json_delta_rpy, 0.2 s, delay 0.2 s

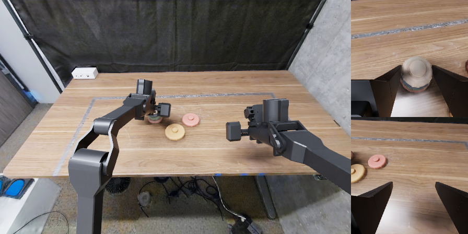R 414 -220 142, 76 6 -64, 8 -100 -1, 75. L 597 141 70, 70 -11 -71, -17 -98 -1, 48. Camera 15 40 622, 69 -1 -72, -2 -100 -1

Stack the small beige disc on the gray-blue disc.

{"left": {"position": {"x": 0.4, "y": 0.4, "z": -0.9}, "rotation": {"roll": 0.0, "pitch": 0.0, "yaw": -0.1}, "grip": 0.76}}
